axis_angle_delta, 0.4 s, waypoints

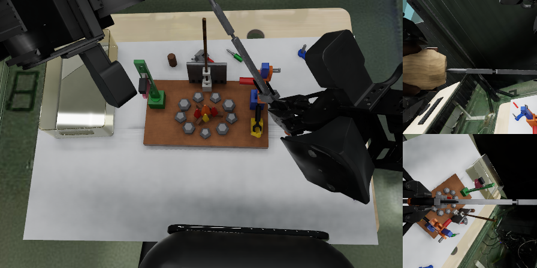R 330 -83 297, 42 55 -73, 74 -66 -7, 13. L 474 53 477, 58 -78 -25, 42 55 -73, 75. Camera 137 8 821, 29 6 -96, 1 -100 -6

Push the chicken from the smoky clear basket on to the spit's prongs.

right position: 0.0 0.0 0.0; gripper: 0.0
left position: -0.4 -0.3 -0.7; rotation: 0.60 0.21 0.77 0.2; gripper: 3.5
